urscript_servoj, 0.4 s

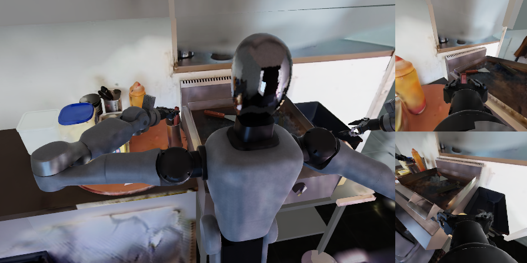R joints -131 35 109 93 38 -22 -76, 298 -576 83, 68 41 -61, 51 -86 1, 102. L joints 120 4 -75 -124 -88 17 2, 511 151 136, 68 -62 -39, -67 -75 1, 21. Camera -604 275 881, 78 -15 -61, -19 -98 0
servoj([-2.2950, 0.6124, 1.9021, 1.6160, 0.6710, -0.3892, -1.3284]) # right
rq_move(0) # right
servoj([2.0917, 0.0767, -1.3090, -2.1610, -1.5318, 0.2913, 0.0387]) # left
rq_move(203) # left

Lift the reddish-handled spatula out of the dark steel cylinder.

servoj([2.0705, 0.0759, -1.3279, -2.1641, -1.5521, 0.3384, 0.0375]) # left
rq_move(237) # left
